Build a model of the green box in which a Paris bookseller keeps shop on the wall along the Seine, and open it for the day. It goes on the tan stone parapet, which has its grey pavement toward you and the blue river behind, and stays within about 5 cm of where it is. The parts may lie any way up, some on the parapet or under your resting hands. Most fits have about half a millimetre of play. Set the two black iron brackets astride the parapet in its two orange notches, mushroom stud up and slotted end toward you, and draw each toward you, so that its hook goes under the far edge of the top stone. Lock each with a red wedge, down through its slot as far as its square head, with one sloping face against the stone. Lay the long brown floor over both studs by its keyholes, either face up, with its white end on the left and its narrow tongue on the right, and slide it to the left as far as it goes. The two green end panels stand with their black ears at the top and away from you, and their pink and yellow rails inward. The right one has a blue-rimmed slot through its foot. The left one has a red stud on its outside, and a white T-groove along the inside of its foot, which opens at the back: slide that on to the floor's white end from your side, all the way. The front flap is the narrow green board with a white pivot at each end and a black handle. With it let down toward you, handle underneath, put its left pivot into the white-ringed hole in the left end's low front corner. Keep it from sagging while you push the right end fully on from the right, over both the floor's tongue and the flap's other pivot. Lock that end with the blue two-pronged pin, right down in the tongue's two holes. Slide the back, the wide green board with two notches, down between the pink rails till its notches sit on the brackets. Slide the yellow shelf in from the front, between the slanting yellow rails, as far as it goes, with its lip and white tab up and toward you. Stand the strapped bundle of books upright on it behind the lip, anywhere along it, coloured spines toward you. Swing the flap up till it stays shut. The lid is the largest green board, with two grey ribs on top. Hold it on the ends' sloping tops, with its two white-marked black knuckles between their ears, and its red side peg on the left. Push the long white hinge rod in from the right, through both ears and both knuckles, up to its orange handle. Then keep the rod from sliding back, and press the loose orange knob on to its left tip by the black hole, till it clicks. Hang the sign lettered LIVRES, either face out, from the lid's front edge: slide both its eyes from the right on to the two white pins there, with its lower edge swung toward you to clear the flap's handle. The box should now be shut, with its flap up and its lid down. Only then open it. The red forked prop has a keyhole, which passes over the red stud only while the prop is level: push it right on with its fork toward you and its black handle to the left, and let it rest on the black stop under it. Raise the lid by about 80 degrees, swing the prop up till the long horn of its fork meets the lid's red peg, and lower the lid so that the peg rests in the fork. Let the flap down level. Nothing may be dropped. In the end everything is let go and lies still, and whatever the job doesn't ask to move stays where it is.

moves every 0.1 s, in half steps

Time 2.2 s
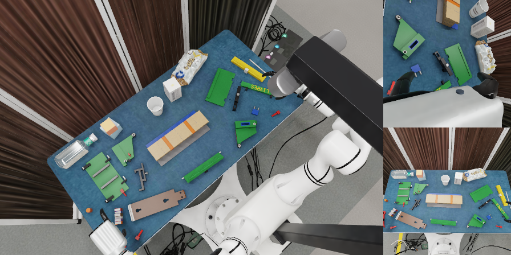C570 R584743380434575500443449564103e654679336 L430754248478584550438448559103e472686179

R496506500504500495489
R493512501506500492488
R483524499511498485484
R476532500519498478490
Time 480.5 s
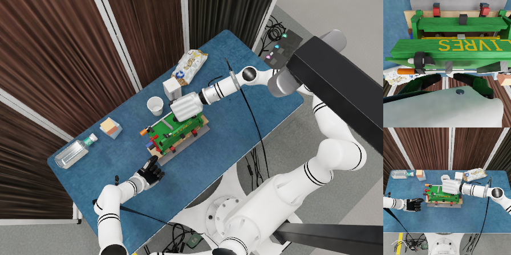C570 R491742351477593528422500438020e603689354 L469757309545497589506600501004e458670223

R511460514 L540506486496480471506
R528464520 L544506488495478469505
R550476530 L541506489497480470508e498526468
R561486534 L536506489498482472507e499532466
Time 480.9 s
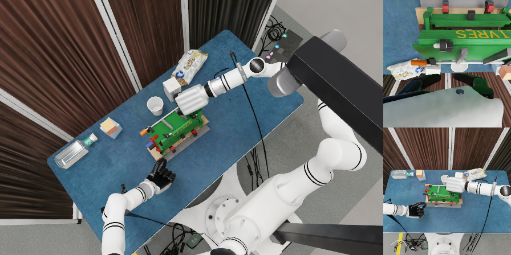C570 R497735355477593528422499438020e608684355 L476758306529492595526596500008e457673218

R556494531 L530504492499486479505
R555496529 L529504496498488481507
R561496529 L526504497497486479507
R564496533 L529504496497484479505
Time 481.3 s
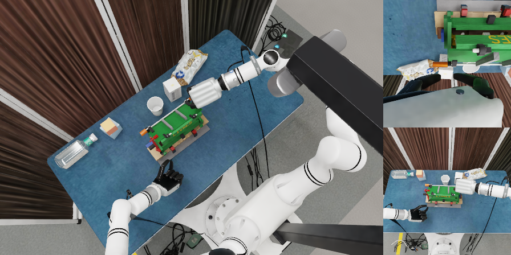C570 R509734361477593528422500437020e617684354 L481759305519490598539592502012e457677214

R563496535 L529504496497484479507e502530472
R565496536e543512489 L528504498498484477507e505536471
R565496536e538512490 L528504498499488479505
R563496535 L529506500496484476508
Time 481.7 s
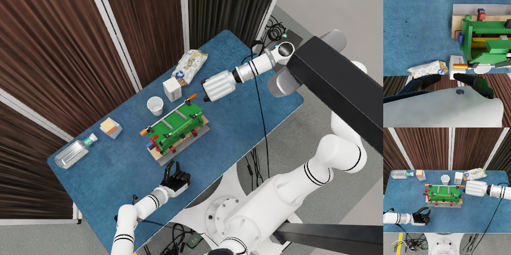C570 R522734368477593528422499437020e625686352 L486760304506491599552585505017e458682209

R566496534 L526506501497482474508
R551496527 L522504500497486479505e509534477
R537498520 L523504502496484476507e509540476
R532498517 L528502507498482472507
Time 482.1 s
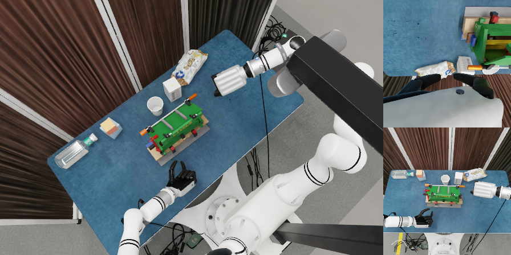C570 R530733372477593528422499437020e629685351 L489761304494493600563577509021e459687205

R521500512 L531506508498478468509
R509498504 L525506512496476467507
R502498501 L522506515496478467505
L521506517496478467500e522552482
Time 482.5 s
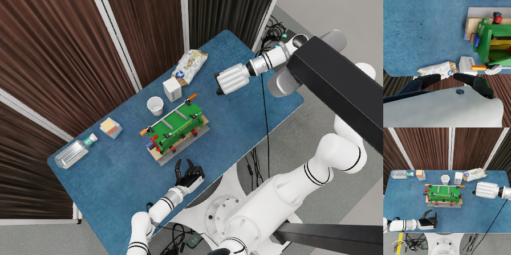C570 R533733374477593528422499438020e630685351 L495762306478499598577562518027e461695203

L517506519496476467500e525556481
L517502524499478471500
L517504526498478468500
L514504527496478467500
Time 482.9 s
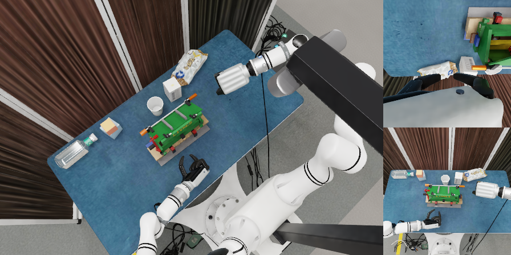C570 R533733374477593528422499438020e630685351 L497763310463509593585544530027e466705200

L509506528496478467500
L505506531496476467500e535554497
L504508533496476467500e539556497
L503504535498478472500
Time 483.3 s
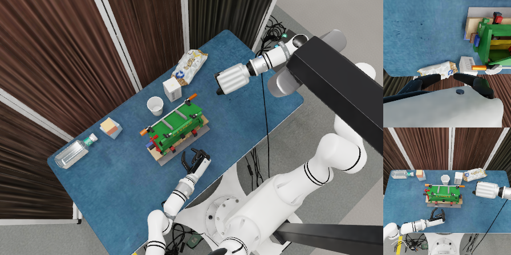C570 R533733374477593528422499438020e630685351 L499765317451523584587523544027e472715200

L502506537497478470500
L502506537496476467500
L500508538497478470500
L497508534497482474500e533540514
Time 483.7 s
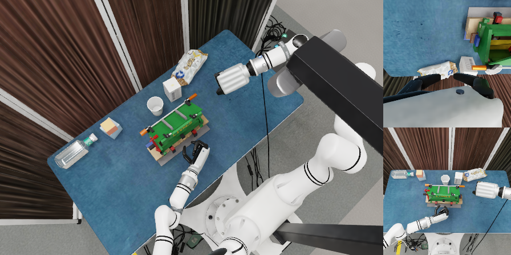C570 R533733374477593528422499438020e630685351 L499767324445537575582506557027e477722203

L498506523497488483500e527530508
L496502518501492494500
L495506515501494494500
L493508514499496493500
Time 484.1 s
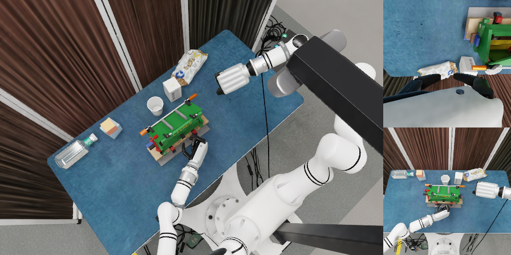C570 R533733374477593528422499438020e630685351 L497768327443541571579501562027e481726205

L495506515498498495500
L500502513
L499502511
L497504512
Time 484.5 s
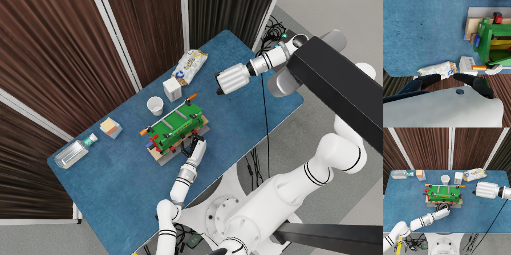C570 R533733374477593528422499438020e630685351 L496769330443542571578501562027e481726207

L497504510
L502500505e507508503
L504500502e509506500
hold
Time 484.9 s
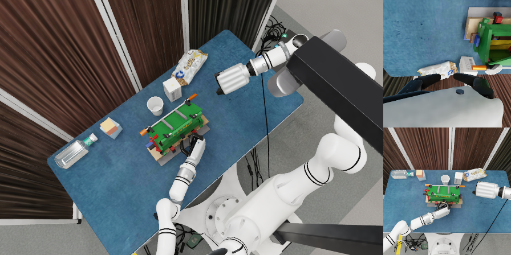C570 R533733374477593528422499438020e630685351 L496769330443542571578501562027e481727208

hold
hold
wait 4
L499500502
L496502505
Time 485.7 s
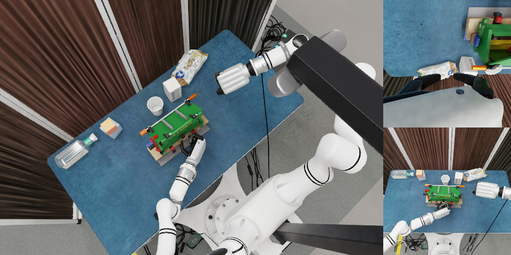C570 R533733374477593528422499438020e630685351 L496769331444543571578500562027e482727208

L490504506
L489504508
L492502507
L494500508
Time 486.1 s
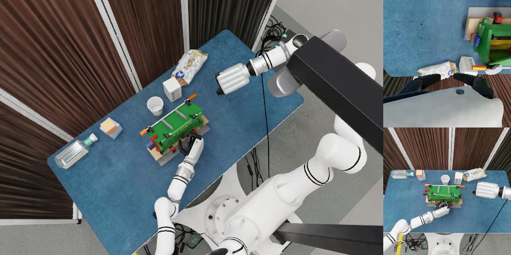C570 R533733374477593528422499438020e630685351 L494770332444543571578501562027e481727209

L493502510
L494502508
L497500507
L498498504
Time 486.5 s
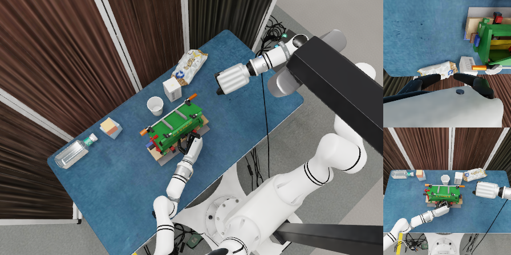C570 R533733374477593528422499438020e630685351 L493771333444543571578501562027e481727211

hold
hold
hold
hold
L499500502501500498489
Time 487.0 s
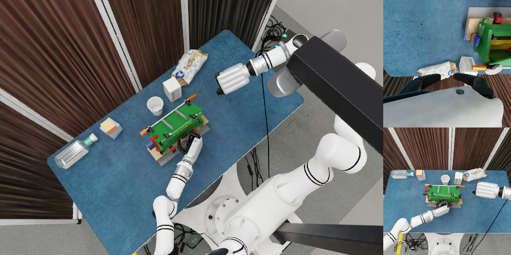C570 R533733374477593528422499438020e630685351 L493771333444543571578500562027e481728211

L498500504501500498489
L498500504500500500490
L500500504500500500495
L499500502500500500485
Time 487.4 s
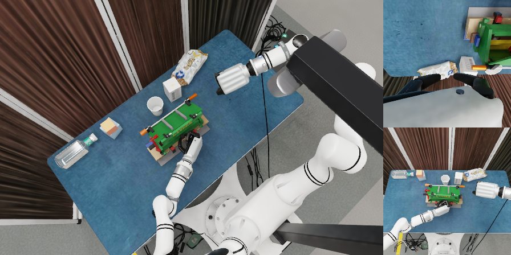C570 R533733374477593528422499438020e630685351 L492771333444543571578500562016e481728211

L500502500500500500487
L498502499500498500490
L498502499500498500490
L498502499500500500490
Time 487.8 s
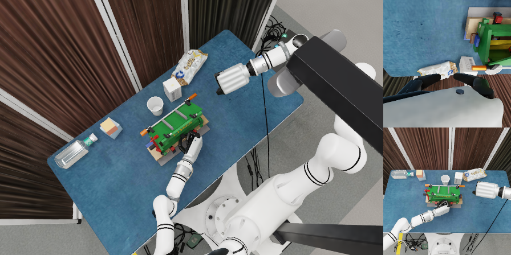C570 R533733374477593528422499438020e630685351 L493771334444542571578500562015e482728211

hold
hold
hold
hold
L500500500504500502490
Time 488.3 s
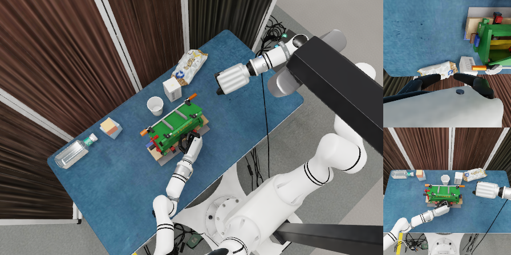C570 R533733374477593528422499438020e630685351 L493771333444542571579500562015e482728211

L501502498506500505491
L502502496511498510491
L503502495516498512491
L503504495515500510506
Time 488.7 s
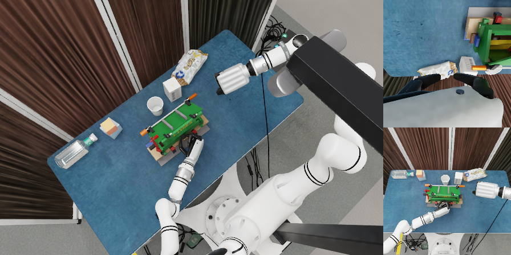C570 R533733374477593528422499438020e630685351 L493771333441531574578500562015e487732210

L503504495514500509500
L504504495510500507514
L504504495505498503507
L504504495502500501511e496498498
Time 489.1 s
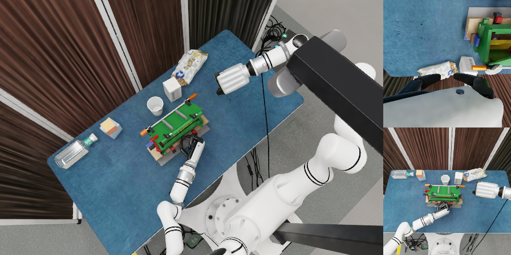C570 R533733374477593528422499438020e630685351 L494772332439524576578500562017e492734210

L503504495500500500511e489494499
L503508495500500500507
L507506495
L508508493
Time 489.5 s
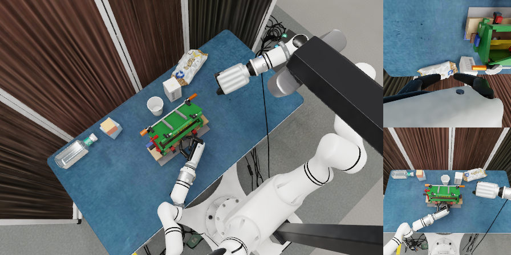C570 R533733374477593528422499438020e630685351 L494773331439524576578500563021e491734210

L510510494
L506506496
L506508496
L507510495
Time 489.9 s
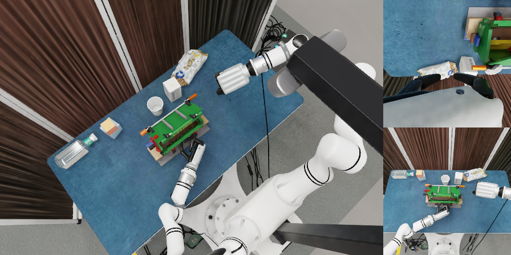C570 R533733374477593528422499438020e630685351 L494775330439524575578500563021e492735210

L506508496
L506508496
L505510498
L505508498
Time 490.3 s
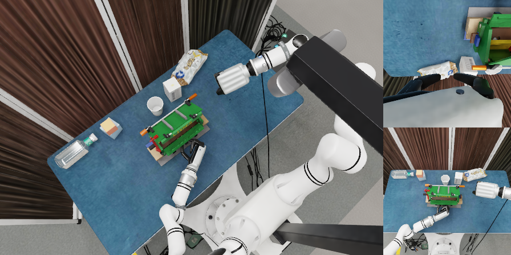C570 R533733374477593528422499438020e630685351 L495778329439525575578500563021e494735211

L504508500
L504510502
L504508502
L501506503
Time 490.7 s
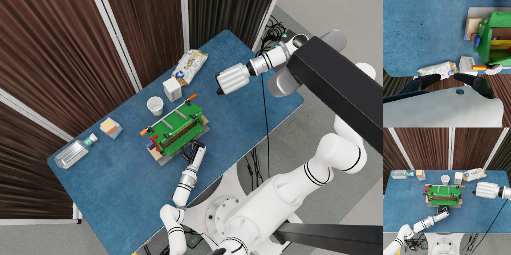C570 R533733374477593528422499438020e630685351 L495781329439525575578500563021e495736212

L500508504
L500506504
L502504505
L502502505
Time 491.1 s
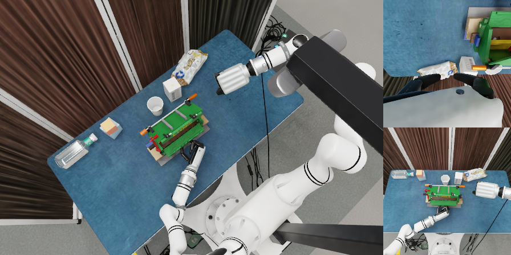C570 R533733374477593528422499438021e630685351 L495782330439525575578500563021e495736214

L503500504
L504496502
L504494502
L504494502
L504494502
L504496502
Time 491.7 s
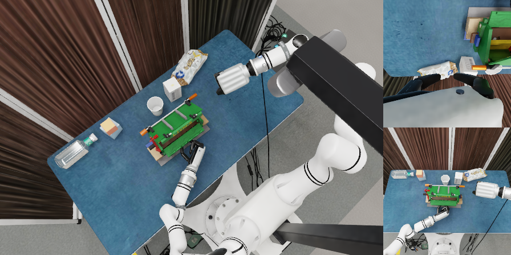C570 R533733374477593528422499438021e630685351 L495783330439524575578500563021e495736214

L502498501
hold
hold
hold
hold
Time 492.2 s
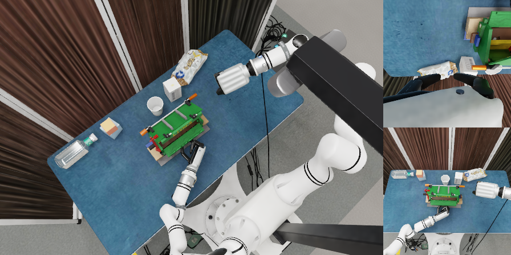C570 R533733374477593528422499438021e630685351 L495783330439524576578500563021e495736215

L499498502500500500491
L499496502500500500491
L499498502500500500481
L500500500498500499484
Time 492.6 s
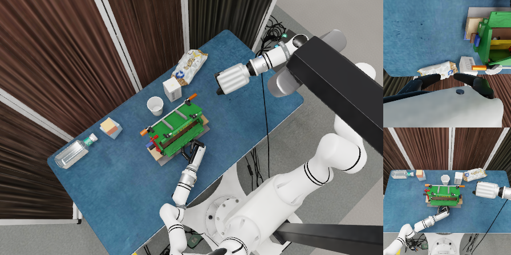C570 R533733374477593528422499438021e630685351 L495782330439524576578500563015e495736215

L498500499498500499490
L498500499500500500490
L498502499500500500490
hold
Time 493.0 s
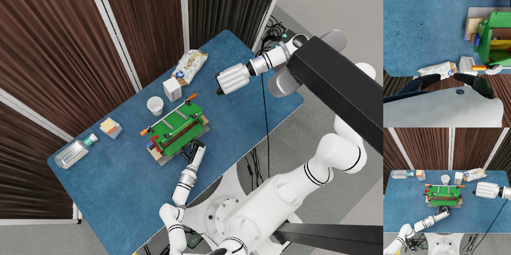C570 R533733374477593528422499438021e630685351 L495782330440524576578500562015e495736215

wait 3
L499500497
hold
L502500496
L503500493
L503500493
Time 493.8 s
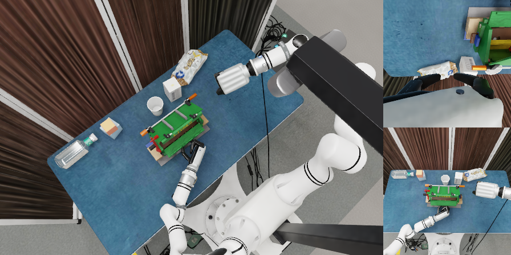C570 R533733374477593528422499438021e630685351 L495782330439525576578499563015e495736214

L502500492
L503502495
L502502496
L502502496
L502502496
L502502496
L504502497
L504502497
L502502496
L502502501500502500514
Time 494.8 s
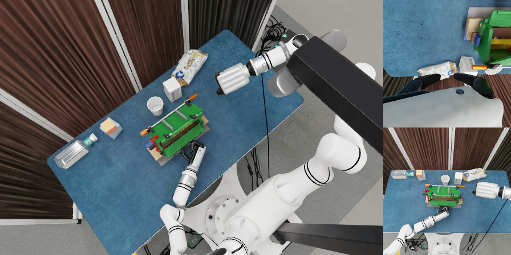C570 R533733374477593528422499438021e630685351 L495782330439525575578499563015e495736214

L501504503500502500514
L501504503499500502519
L502502501500500500511
L504498502502500501507
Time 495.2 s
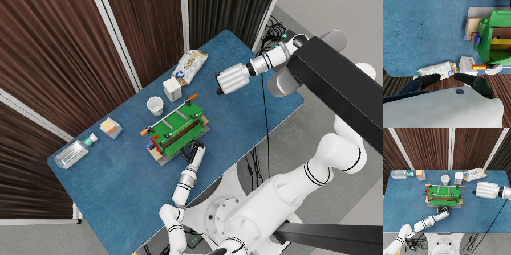C570 R533733374477593528422499438021e630685351 L495783330439525576578500563023e495736214

hold
hold
hold
L504500495
L506500492
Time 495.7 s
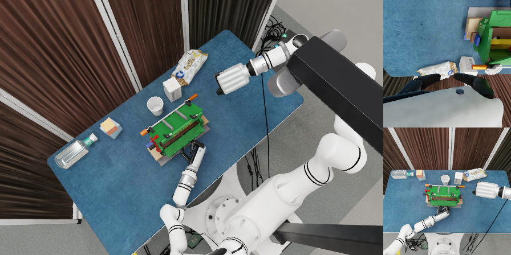C570 R533733374477593528422499438021e630685351 L495783330439524575578500563024e496737214

L513500486
L518500482
L517498473
L516494466
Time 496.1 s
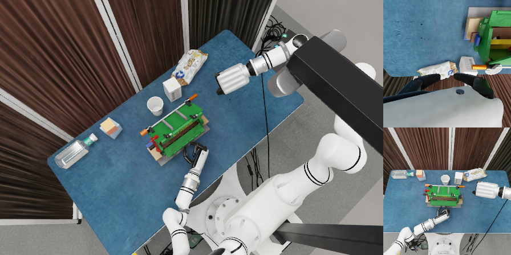C570 R533733374477593528422499438021e630685351 L498782326439524576578499563024e497737210

L511490459
L506488459e491486454
L502490468e488486465
L500492471
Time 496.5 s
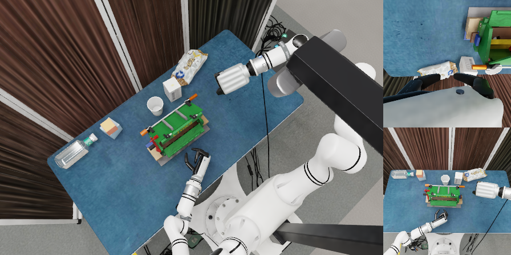C570 R533733374477593528422499438021e630685351 L500780319439524576578499563024e497735202

L500490476
L500492478
L501494483
L501496483
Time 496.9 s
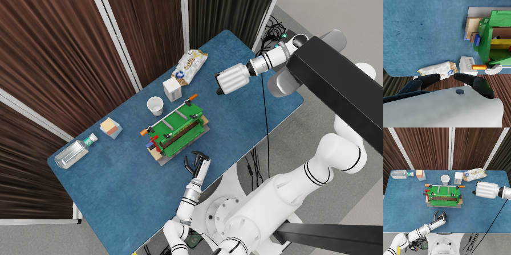C570 R533733374477593528422499438021e630685351 L500777315439524576578499563024e497733198

L501498489
L501498489
L502494487
L502496486
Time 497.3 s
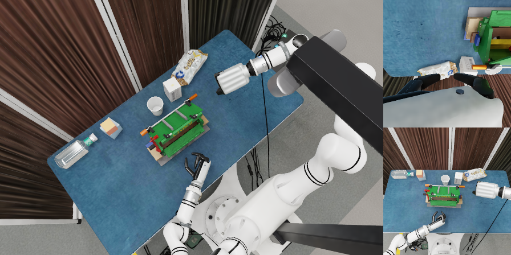C570 R533733374477593528422499438021e630685351 L500776313439524576578499563024e497732196

L500500491
L502500496
hold
hold
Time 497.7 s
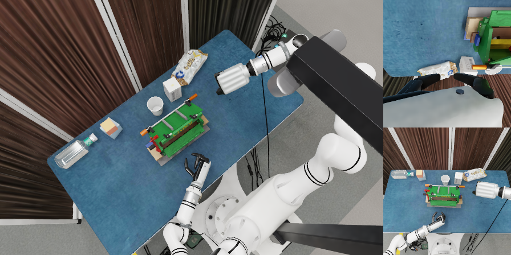C570 R533733374477593528422499438021e630685351 L500776313439524576578499563024e497732195

L502502496
L502502496
hold
hold
hold
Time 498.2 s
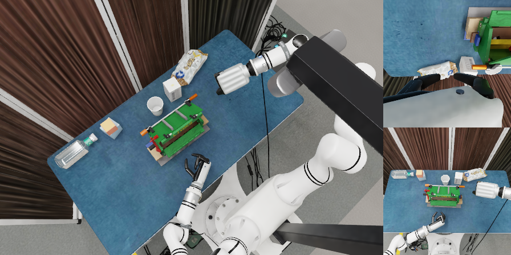C570 R533733374477593528422499438021e630685351 L500776312439524576578500563024e497732195

hold
hold
hold
hold
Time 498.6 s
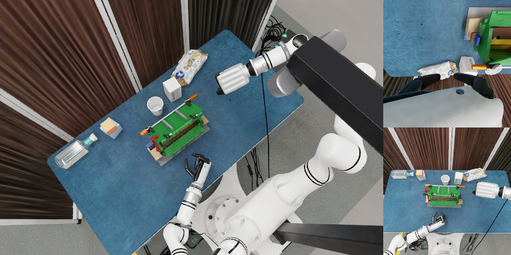C570 R533733374477593528422499438021e630685351 L500776312439524576578500563024e497732195

hold
hold
hold
hold
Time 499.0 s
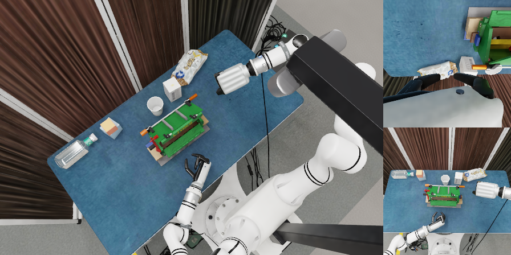C570 R533733374477593528422499438021e630685351 L500776312439524576578500563024e497732195

done
